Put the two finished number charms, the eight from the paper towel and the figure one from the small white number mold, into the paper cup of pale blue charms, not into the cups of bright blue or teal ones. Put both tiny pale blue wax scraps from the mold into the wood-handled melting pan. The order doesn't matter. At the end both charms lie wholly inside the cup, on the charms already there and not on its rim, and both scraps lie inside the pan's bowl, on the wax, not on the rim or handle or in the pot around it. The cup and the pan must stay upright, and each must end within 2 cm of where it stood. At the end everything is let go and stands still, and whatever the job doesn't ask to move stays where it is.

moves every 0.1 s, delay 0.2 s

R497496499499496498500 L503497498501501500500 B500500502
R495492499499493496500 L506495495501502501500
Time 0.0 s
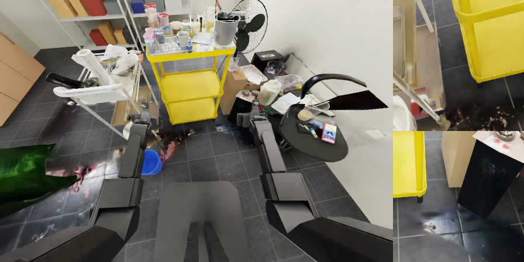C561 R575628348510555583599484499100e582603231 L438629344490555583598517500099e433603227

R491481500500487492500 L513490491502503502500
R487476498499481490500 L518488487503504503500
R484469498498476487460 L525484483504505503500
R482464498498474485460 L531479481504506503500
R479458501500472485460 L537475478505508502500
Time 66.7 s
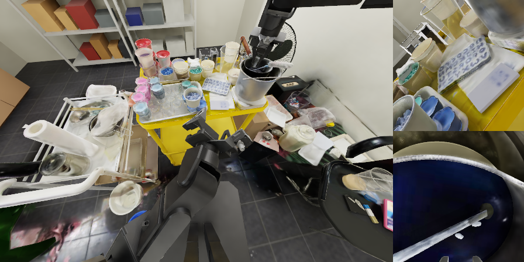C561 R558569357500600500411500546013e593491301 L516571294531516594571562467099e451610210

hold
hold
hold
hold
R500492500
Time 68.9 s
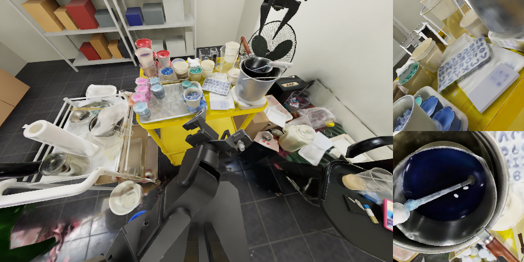C561 R555544354500600500412500547039e590475294 L516571294531516594571562467099e451610210

hold
hold
hold
hold
hold
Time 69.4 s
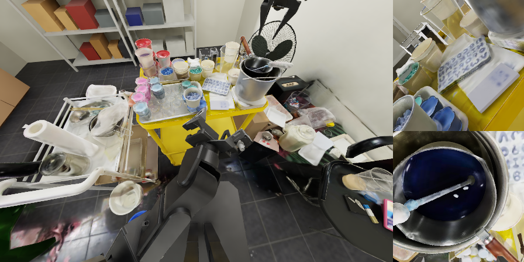C561 R555544354500600500412500547039e590475294 L516571294531516594571562467099e451610210

hold
hold
hold
hold
hold
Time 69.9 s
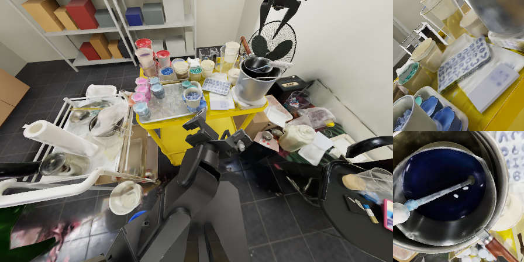C561 R555544354500600500412500547039e590475294 L516571294531516594571562467099e451610210

hold
hold
hold
hold
hold
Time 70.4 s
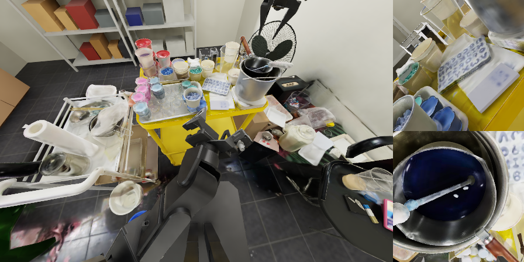C561 R555544354500600500412500547039e590475294 L516571294531516594571562467099e451610210

done
